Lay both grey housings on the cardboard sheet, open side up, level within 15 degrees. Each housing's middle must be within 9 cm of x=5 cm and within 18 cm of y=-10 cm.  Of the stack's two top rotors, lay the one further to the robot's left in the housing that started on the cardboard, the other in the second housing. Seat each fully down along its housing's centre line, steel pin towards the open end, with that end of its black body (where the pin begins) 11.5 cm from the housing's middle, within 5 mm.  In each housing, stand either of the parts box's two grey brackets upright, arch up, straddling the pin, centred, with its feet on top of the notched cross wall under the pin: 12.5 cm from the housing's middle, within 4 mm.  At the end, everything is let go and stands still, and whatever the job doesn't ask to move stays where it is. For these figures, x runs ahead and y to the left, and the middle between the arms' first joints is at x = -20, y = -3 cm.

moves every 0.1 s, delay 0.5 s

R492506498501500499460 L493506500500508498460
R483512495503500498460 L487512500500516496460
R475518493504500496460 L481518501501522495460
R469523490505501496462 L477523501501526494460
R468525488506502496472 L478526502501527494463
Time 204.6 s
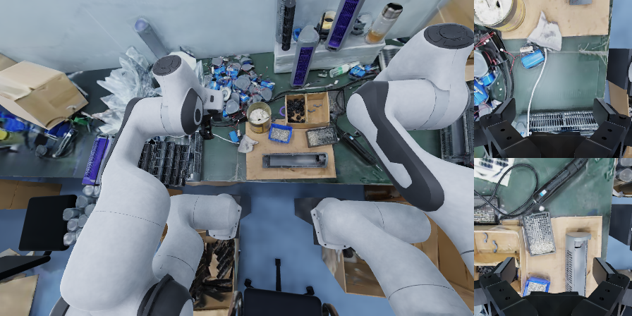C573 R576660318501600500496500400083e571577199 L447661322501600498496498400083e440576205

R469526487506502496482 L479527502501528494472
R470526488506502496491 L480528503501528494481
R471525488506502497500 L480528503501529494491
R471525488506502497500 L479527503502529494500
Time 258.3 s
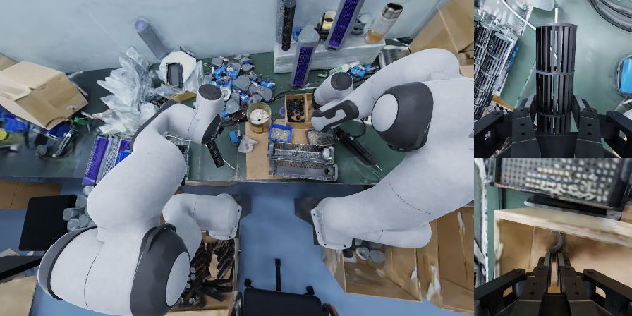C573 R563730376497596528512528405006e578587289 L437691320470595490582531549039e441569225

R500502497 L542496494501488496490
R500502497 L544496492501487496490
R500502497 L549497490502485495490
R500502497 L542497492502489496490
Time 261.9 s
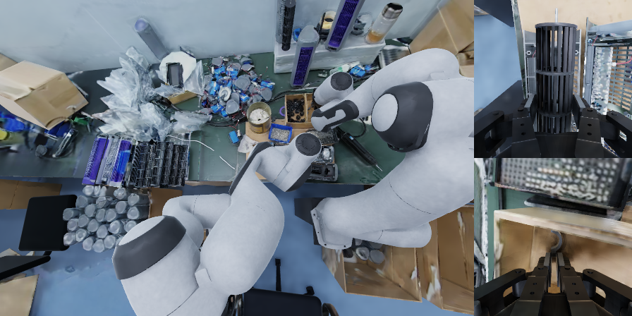C573 R563730376497596528512528405006e578587289 L525707289496600501511500599039e464574218

R500501497 L515497501499502497490e510506492
R500501497 L514497501499502497490e509505493
R500501497 L513497501499503497490
R500501497 L512496501498504498490
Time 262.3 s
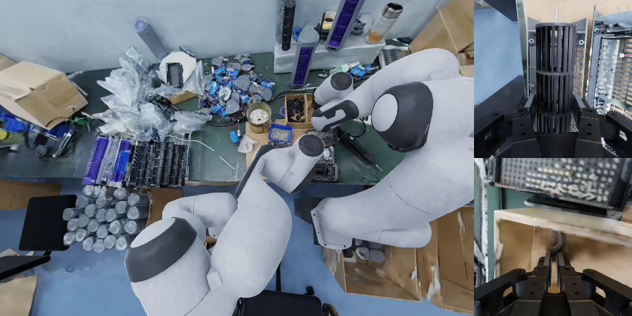C573 R563730376497596528512528405006e578587289 L528708288497600500508500600039e466575217

R500501497 L510497500498503498490
R500501497 L506498499498502499490
R500501497 L503499499
R500501497
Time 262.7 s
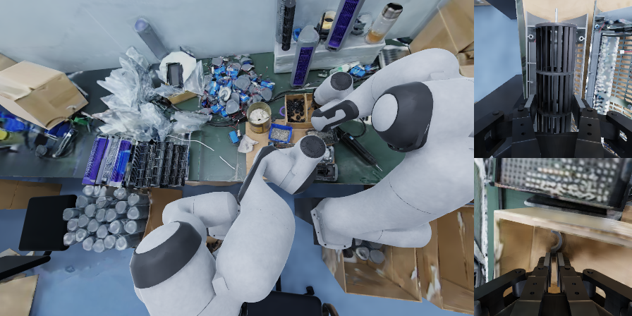C573 R563730376497596528512528405006e578587289 L529708288498600501507499600039e468576216

R500501497
R500501497
R500501497
R500501497
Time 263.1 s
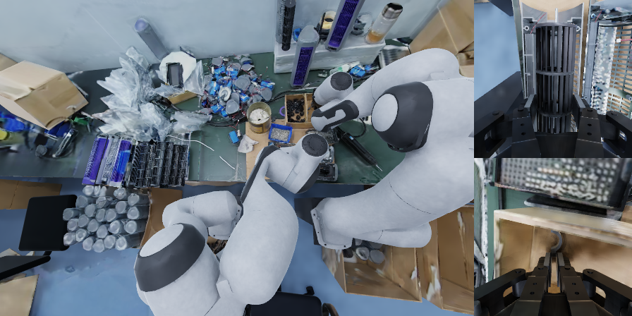C573 R563730376497596528512528405006e578587289 L532707288500600500510500599039e469577216

R500497497 L500507500
R499494497 L500514501
R499490497 L501516501e516507498
R499486496 L503515502e517509494
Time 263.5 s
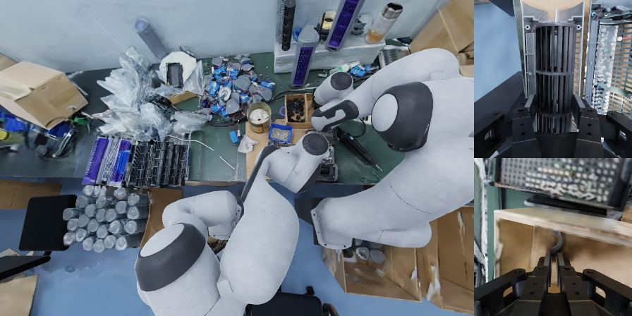C573 R563730376497596528512528405006e578587289 L532707288500600500510500599039e470577216

R499476494 L504512504
R499467491 L502510505
R500457489 L502509506e515513485
R502451486 L502508506e515514483
R504450483 L501508506
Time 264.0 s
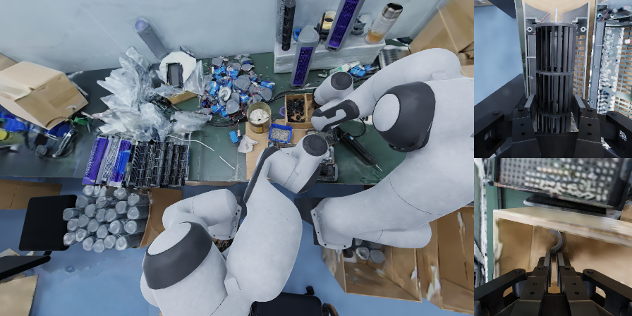C573 R562730376497596527512527405006e579586288 L531712287499600497510503599039e473578216

R505454482 L500507505
R506460482 L500506504e512514485
R506470485 L501503504e510513485
R506475486 L501502504
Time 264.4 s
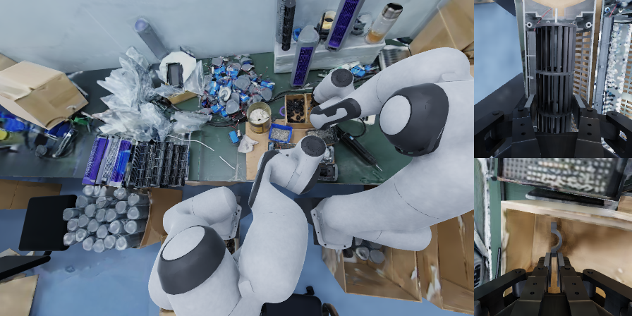C573 R560723375495596527510527404006e580583283 L532715287500600498510502599039e477581213

R506478487 L500502504
R506478488 L501502504
R506478489 L501502503e507511489
R506478490 L501502503e507511488
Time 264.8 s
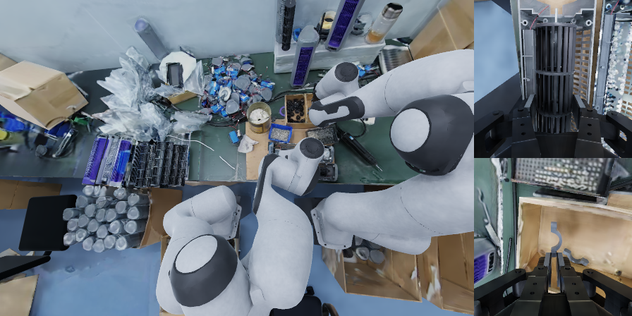C573 R560714372496596527511527404006e579578277 L532717287500600498510502599039e480584210

R506478490 L501502503
R506479490 L500501504
R506482490 L500500504
R506485491 L500500503e503506494
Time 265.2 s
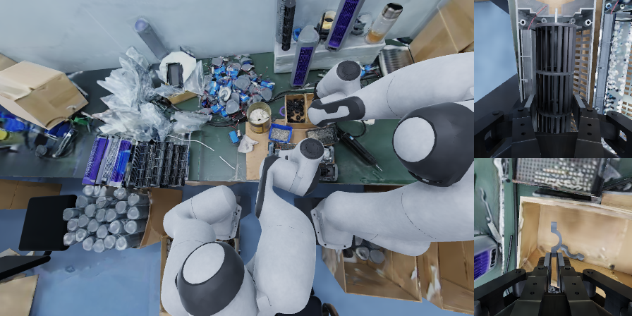C573 R560711371495596527511527404006e578576273 L532718287500600499510501599039e481586207

R506488492 L501499503e502504496
R506489493 L501499503
R506489493 L501499503
R506489493
